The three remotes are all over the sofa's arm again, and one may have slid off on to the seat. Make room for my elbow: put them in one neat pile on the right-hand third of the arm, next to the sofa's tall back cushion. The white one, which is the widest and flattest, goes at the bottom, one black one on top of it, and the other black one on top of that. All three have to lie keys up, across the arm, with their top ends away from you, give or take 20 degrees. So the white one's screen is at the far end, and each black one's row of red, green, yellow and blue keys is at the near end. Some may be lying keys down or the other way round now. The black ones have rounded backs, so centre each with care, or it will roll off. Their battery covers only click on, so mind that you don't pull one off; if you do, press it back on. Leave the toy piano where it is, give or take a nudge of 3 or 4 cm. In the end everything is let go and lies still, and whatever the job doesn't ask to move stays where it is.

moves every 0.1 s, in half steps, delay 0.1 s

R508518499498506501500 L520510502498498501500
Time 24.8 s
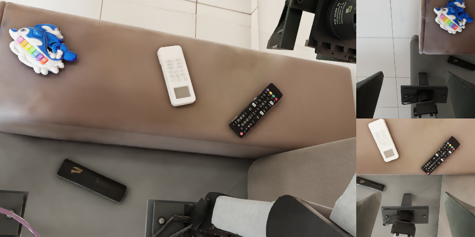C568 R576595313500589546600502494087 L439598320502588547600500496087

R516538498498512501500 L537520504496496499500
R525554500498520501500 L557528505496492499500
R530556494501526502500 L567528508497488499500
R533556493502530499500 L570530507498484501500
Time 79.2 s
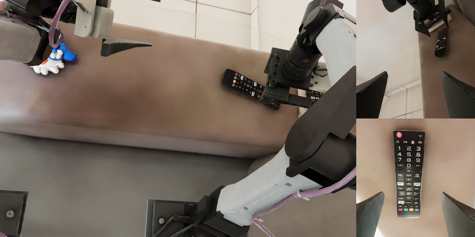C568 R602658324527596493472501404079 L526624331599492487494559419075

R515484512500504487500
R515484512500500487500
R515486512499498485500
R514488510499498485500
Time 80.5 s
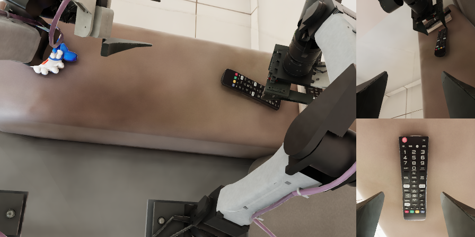C568 R603656326533594493469503405079 L526624331599492487494559419075

R492542496
R488550485493500505500
R489548487493500505500
R489546487493500505500
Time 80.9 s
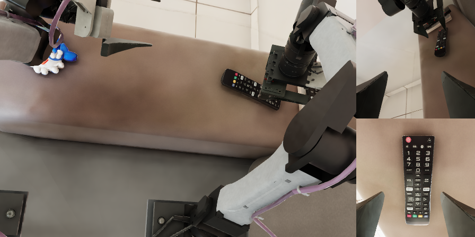C568 R603660328534594494470505405079 L526624331599492487494559419075

R491542486493500505500
R491534486495500504500
R491532486
R491534486
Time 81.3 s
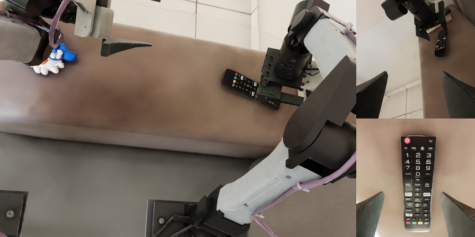C568 R603664328534594494470504405079 L526624331599492487494559419075

R490536484
R488538485495500504500
R490532484495500504500
R491526486495500504500
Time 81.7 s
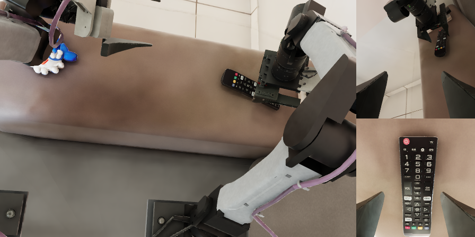C568 R603666328534594494470505405079 L526624331599492487494559419075

R491520486495502504500
R491518486
R492518488
R492518488
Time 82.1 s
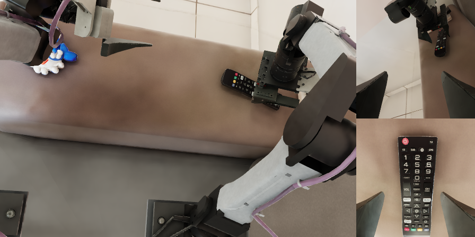C568 R603667327534594493470504405079 L526624331599492487494559419075

R493516487
R495510493
R497504499
hold
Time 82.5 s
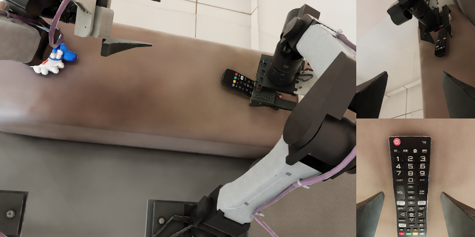C568 R602669326533594491470502405079 L526624331599492487494559419075

hold
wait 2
R497500499501500502460
R497500499501500502460
R498500501500500500460
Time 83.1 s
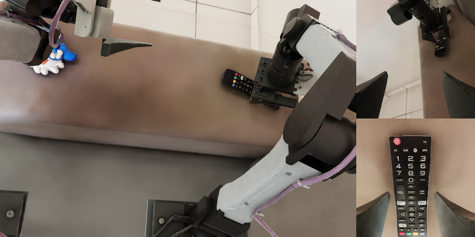C568 R602669326532594491469502405054 L526624331599492487494559419075

R500498500500500500460
R500500500500500500460
R500500500500500500460
R500476500
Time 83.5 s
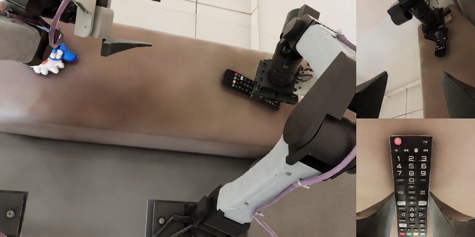C568 R602669326532594491469502405044 L526624331599492487494559419075

R500456500
R504428505502496499490
R514400521509494497490
R530404532515478495490
R543416532515462495490
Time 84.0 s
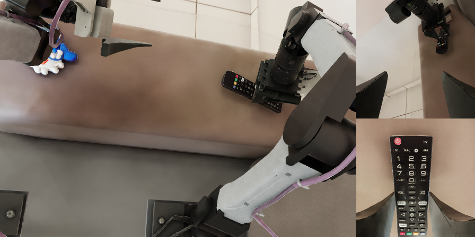C568 R601664323530595487471496404044 L526624331599492487494559419075

R548438521509450497490
R554450515508444497490
R554452515506440498490
R553450513506438498490
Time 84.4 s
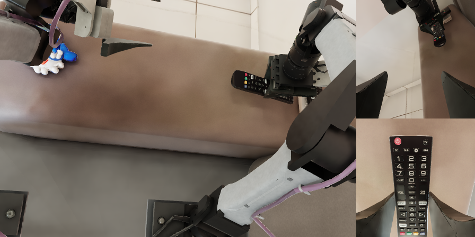C568 R606660325530595495491497400044 L526624331599492487494559419075

R552450516506438498490
R553450518508438497490
R553450518508438497490
R555452517508438497490
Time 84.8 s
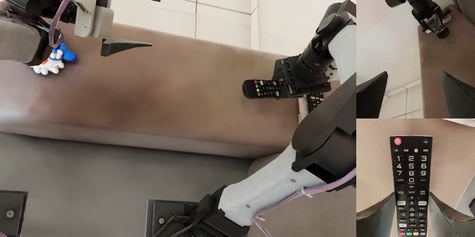C568 R611659325527596502519497402044 L526624331599492487494559419075

R555454519508436497490
R555458519506436498490
R553462518506436498490
R553470518504436499490
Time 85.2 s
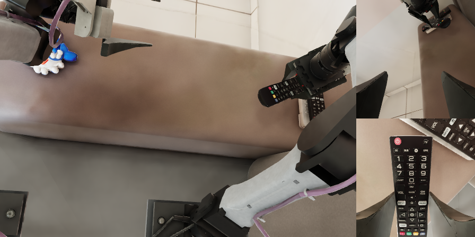C568 R619655325523597512549499413044 L526624331599492487494559419075

R552474516504436499490
R552474516504436499490
R551474514504438499490
R551472514504438499490
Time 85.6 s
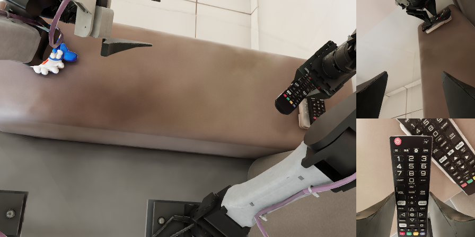C568 R624654325518597516569499428044 L526624331599492487494559419075

R551474514504436501490
R551474514504436501490
R551474514504436501490
R551472514506436498490
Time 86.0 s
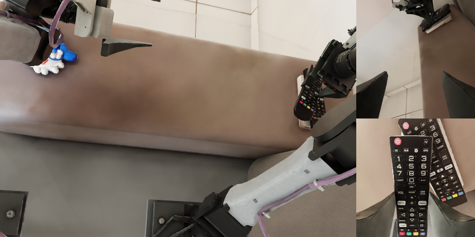C568 R631654325510598519587501450044 L526624331599492487494559419075

R550472516508438497490
R548474515508444497490
R541476513508454497490
R532484512509464497490
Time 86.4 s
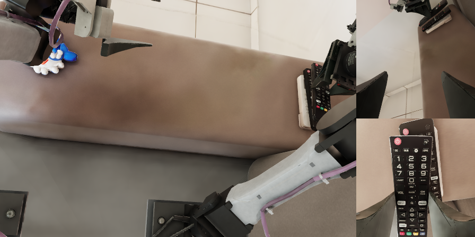C568 R636652325502598520597503475044 L526624331599492487494559419075

R525490510509474497490
R523494511508480499490
R525498510508482499490
R524498508508484497490
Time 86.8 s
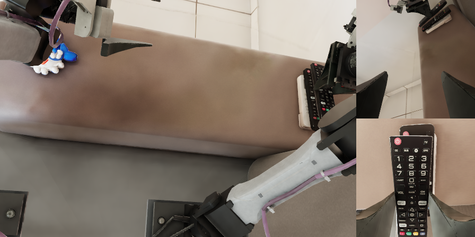C568 R638654325499598520599503488044 L526624331599492487494559419075

R520492508508488497490
R518486509508492497490
R516486509508494497490
R518484509508496497490
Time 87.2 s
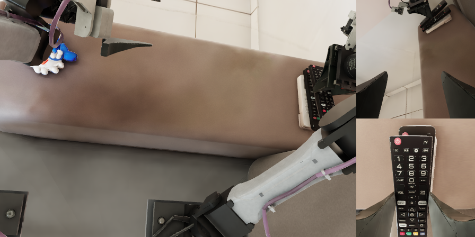C568 R639655325498598520600503492044 L526624331599492487494559419075

R516482509508498497490
R516482509509498497490
R513484506508498499490
R508490504
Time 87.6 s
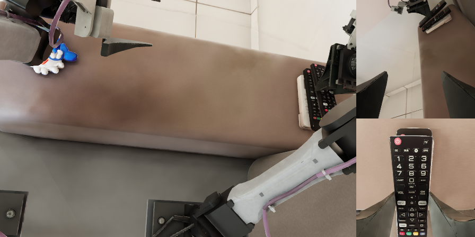C568 R641655326498598522600503493044 L526624331599492487494559419075

R506490504
hold
hold
hold
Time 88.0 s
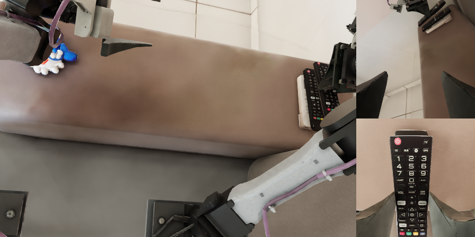C568 R641654326498597524600503494044 L526624331599492487494559419075

hold
R499508498
R499516498498502501490
R499522496
R496526495
R493532492
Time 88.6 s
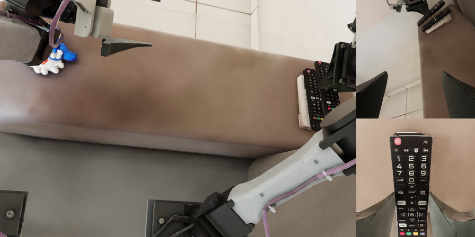C568 R642654327500597525600502494044 L526624331599492487494559419075

R490538489493502505490
R489540487493502505490
R490536489493502505490
R489532487493502505490
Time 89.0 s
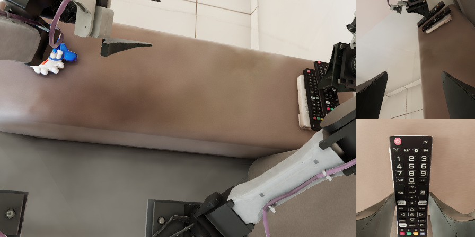C568 R643655328500597526600501494044 L526624331599492487494559419075

R489526487493502505490
R489526487493502505490
R489526487493502505490
R489526487493502505490
R492520490495502504490
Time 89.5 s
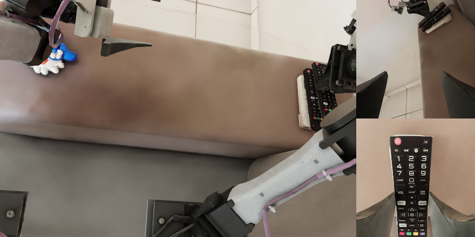C568 R642657327499597525600502494044 L526624331599492487494559419075

R495512493
R499506496
hold
hold
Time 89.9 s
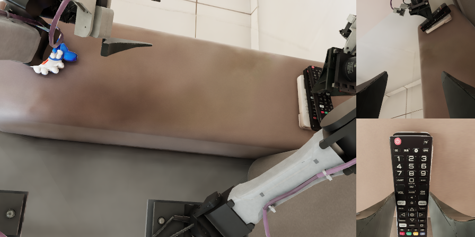C568 R641659326498597524600504494044 L526624331599492487494559419075

hold
R502496499499500498527
R502494499499500498527
R502494499499500498526
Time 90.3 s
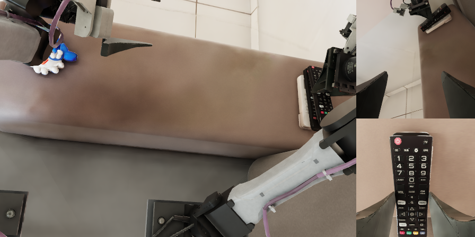C568 R641659326498597524600503494069 L526624331599492487494559419075

R500494500
R500494500
R500494500
R500494500
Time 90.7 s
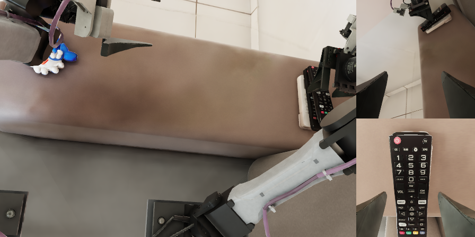C568 R641659326498597523600503494072 L526624331599492487494559419075

R500494500
R500482500
R500468500
R501446504
R510422511505500496500
R514414514506500494500
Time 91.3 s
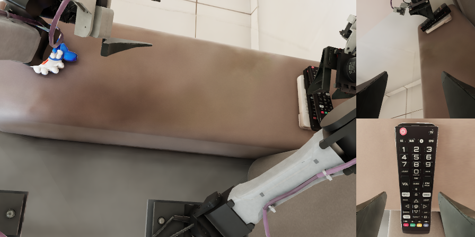C568 R640656324496598520600506493072 L526624331599492487494559419075

R514418514506500494500
R510432511505500496500
R510444511505500496500
R510470509
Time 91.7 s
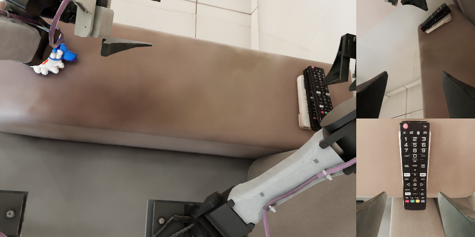C568 R641643325498598522600504494072 L526624331599492487494559419075

R507488508
R505498507
R505498507
R504498505
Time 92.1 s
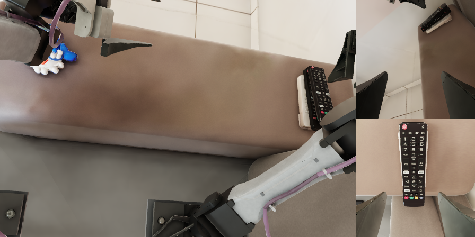C568 R641640325498597523600503494072 L526624331599492487494559419075

R505496507
R504496505
R501496504
hold
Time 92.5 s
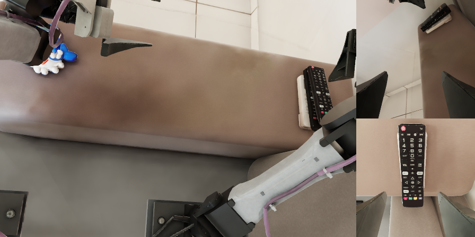C568 R642640326499597523600503494072 L526624331599492487494559419075

hold
hold
hold
hold
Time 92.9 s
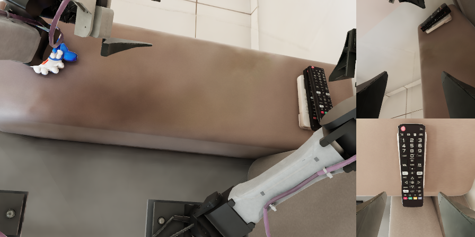C568 R642640326499597523600503494072 L526624331599492487494559419075

hold
hold
hold
hold
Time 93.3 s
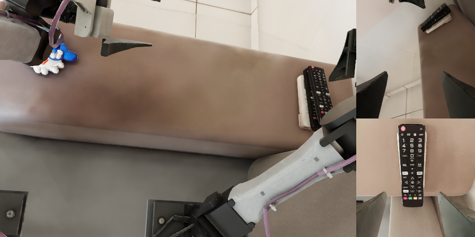C568 R642640326499597523600503494072 L526624331599492487494559419075

hold
hold
hold
hold
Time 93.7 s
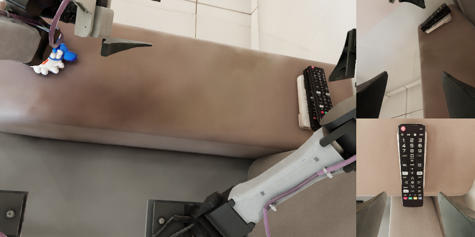C568 R642640326499597523600503494072 L526624331599492487494559419075

hold
hold
hold
hold
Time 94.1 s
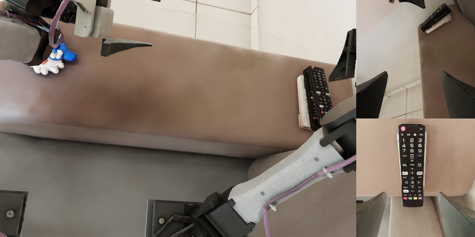C568 R642640326499597523600503494072 L526624331599492487494559419075

done
